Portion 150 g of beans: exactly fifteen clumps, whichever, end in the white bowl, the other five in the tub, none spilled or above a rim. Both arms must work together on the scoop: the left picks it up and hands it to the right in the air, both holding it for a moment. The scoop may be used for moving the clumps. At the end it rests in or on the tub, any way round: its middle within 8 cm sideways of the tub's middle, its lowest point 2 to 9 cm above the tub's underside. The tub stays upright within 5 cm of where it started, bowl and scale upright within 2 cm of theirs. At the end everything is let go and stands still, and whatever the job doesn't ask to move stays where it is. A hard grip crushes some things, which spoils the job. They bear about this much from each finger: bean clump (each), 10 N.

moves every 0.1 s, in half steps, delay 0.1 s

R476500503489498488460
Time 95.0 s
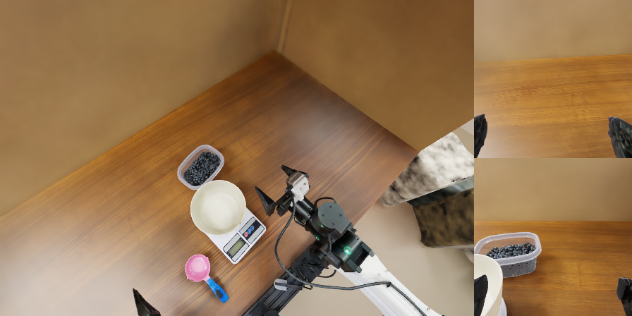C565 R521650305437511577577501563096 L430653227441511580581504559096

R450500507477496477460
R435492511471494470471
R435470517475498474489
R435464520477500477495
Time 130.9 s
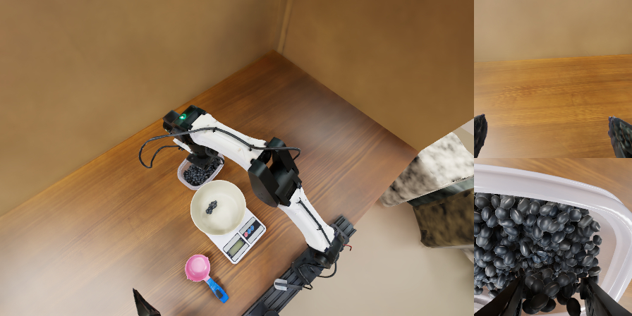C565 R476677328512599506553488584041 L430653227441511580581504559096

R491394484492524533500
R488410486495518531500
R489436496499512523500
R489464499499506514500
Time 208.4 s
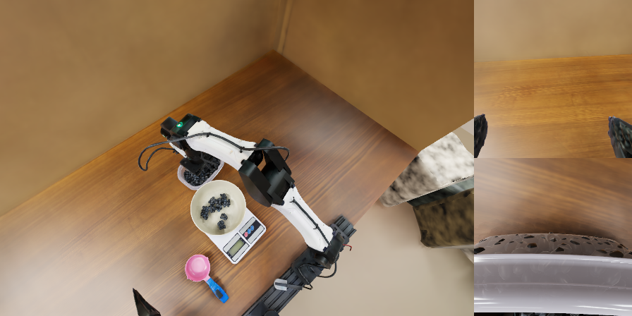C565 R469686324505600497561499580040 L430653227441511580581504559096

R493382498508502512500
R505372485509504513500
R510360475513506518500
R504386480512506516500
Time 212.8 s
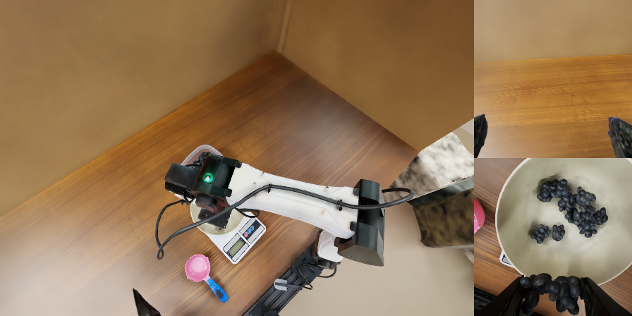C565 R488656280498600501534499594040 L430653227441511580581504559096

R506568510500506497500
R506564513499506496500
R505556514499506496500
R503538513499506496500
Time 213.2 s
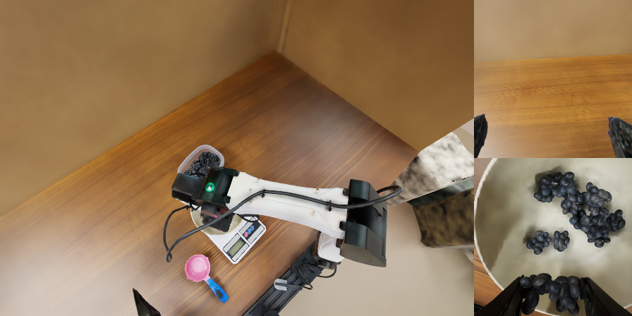C565 R489666280498600501534499594040 L430653227441511580581504559096

R503538513498506494500
R501538513499504496500
R502540511499504496500
R504536510499504493500
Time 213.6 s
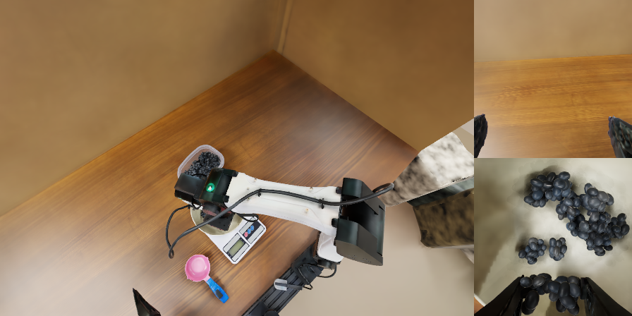C565 R489670281499600501535499594040 L430653227441511580581504559096

R504532510498504494500
R502532511499504496500
R502532511499504496500
R501532510499504496500
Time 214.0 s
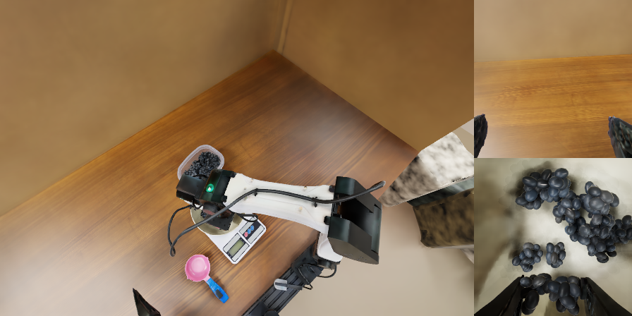C565 R489673281500600501536499593040 L430653227441511580581504559096

R502526509499504496500
R502520509
R501516507
R501514507
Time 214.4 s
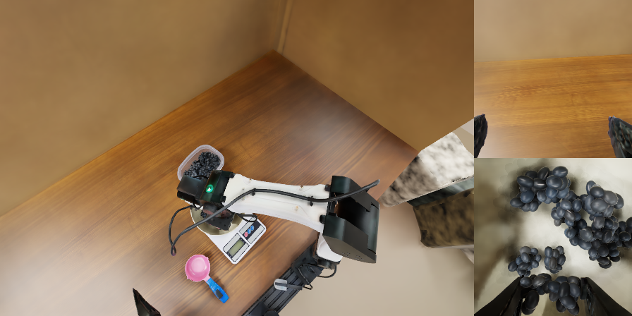C565 R490675281501600500536499593040 L430653227441511580581504559096

R501514507
R501514507
R501514507
R501514507
R501512507
R501508504
R500504503
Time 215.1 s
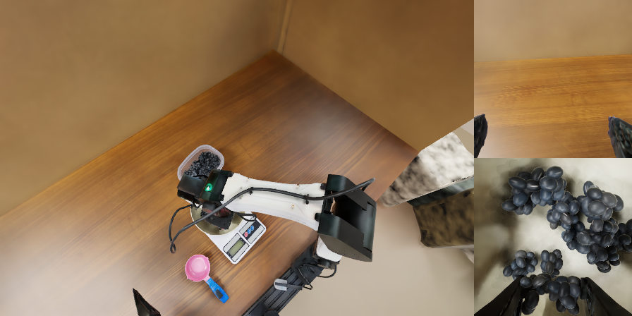C565 R490677282502600500537499593040 L430653227441511580581504559096

hold
hold
R498502501500500500505
R498502501500500500505
hold
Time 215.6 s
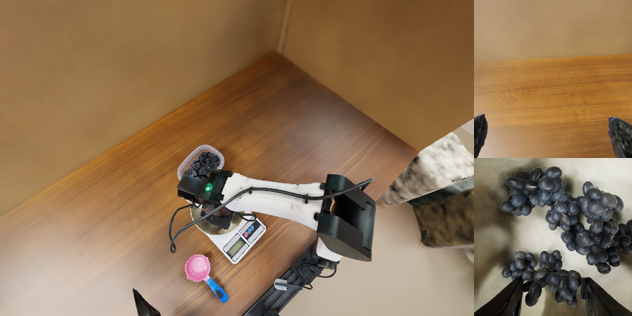C565 R490677282502600500538499593044 L430653227441511580581504559096

hold
hold
hold
R501454502
R500406500
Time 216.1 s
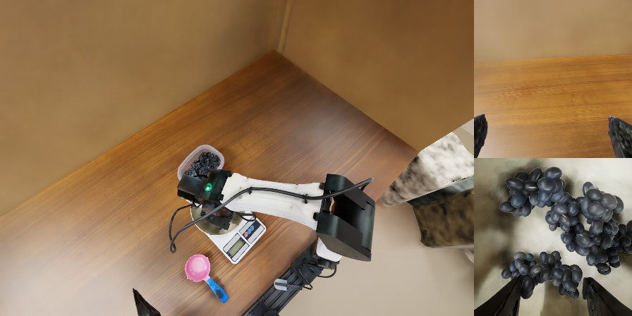C565 R491677282504600499538499593044 L430653227441511580581504559096

R485368508502502506500
R469356516506502513500
R460384530506506516500
R452418542506512516500
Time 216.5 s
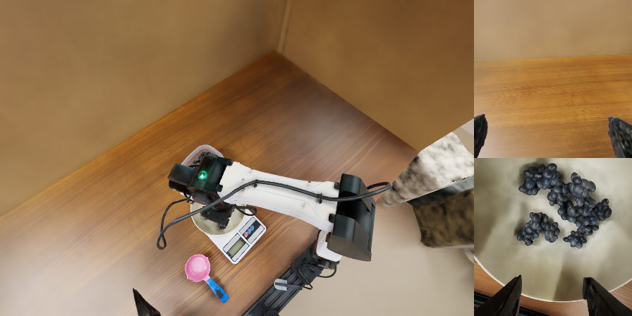C565 R488657283503600499539499592044 L430653227441511580581504559096

R445458553505516512500
R444480557504518507500
R442484559504518507500
R442482561504520510500
